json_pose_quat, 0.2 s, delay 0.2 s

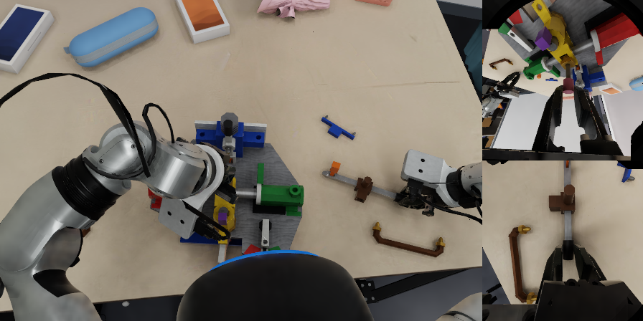R 280 -305 17, 23 43 -87, 88 -47 0, 17. L 295 18 176, 39 -32 -86, 64 77 0, 16. Camera 37 23 696, 46 -5 -89, -11 -99 0
{"right": {"position": [0.280, -0.305, 0.017], "rotation": [0.128, -0.829, -0.499, -0.218], "gripper": 0.017}, "left": {"position": [0.295, 0.018, 0.176], "rotation": [0.247, 0.328, 0.908, -0.089], "gripper": 0.016}}

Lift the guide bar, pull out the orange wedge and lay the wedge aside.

{"right": {"rotation": [0.128, -0.828, -0.500, -0.218], "gripper": 0.000}, "left": {"position": [0.294, 0.017, 0.166], "rotation": [0.246, 0.329, 0.907, -0.092], "gripper": 0.000}}
